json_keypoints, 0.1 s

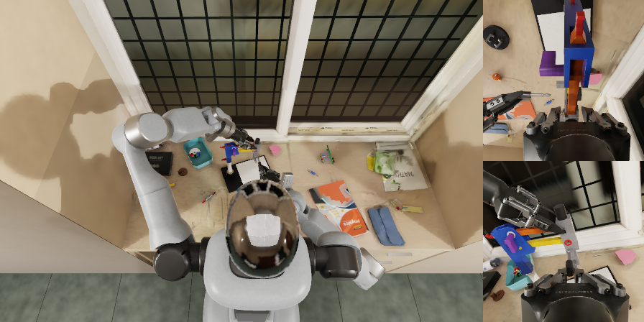R 459 -39 222, 81 35 -46, 19 -92 -35, 12. L 551 -11 256, 14 -60 -79, 98 21 1, 36. Camera -151 26 1309, 50 2 -86, 0 -100 -2
{"right": {"points": [360.9, -80.6, 277.6, 455.6, -24.0, 227.6, 461.7, -53.5, 216.3]}, "left": {"points": [534.3, 60.6, 350.5, 578.1, -5.1, 255.9, 523.2, -17.1, 255.5]}}

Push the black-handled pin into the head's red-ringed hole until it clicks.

{"right": {"points": [368.1, -80.9, 276.3, 463.9, -30.2, 223.9, 467.8, -48.5, 217.1]}, "left": {"points": [534.4, 60.8, 350.2, 578.5, -4.8, 255.6, 522.9, -17.0, 255.2]}}
